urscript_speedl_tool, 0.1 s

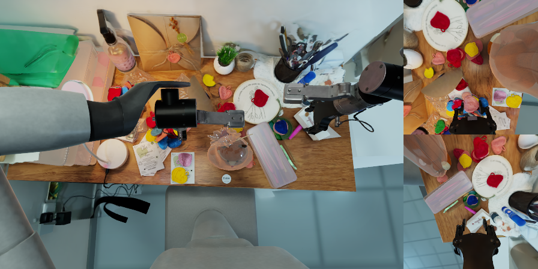R 306 642 189, -14 99 2, 15 0 99, 54. L -62 692 183, -2 99 15, 3 15 -99, 46. Camera 756, -1 98 22, 100 1 0

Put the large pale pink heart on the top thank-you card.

speedl(in_tool([0.000, 0.000, 0.000, 0.00, 0.00, 0.00]), a=5) # right
rq_move(62) # right
speedl(in_tool([-0.075, 0.069, -0.034, -0.12, 0.12, -0.25]), a=5) # left
rq_move(116) # left
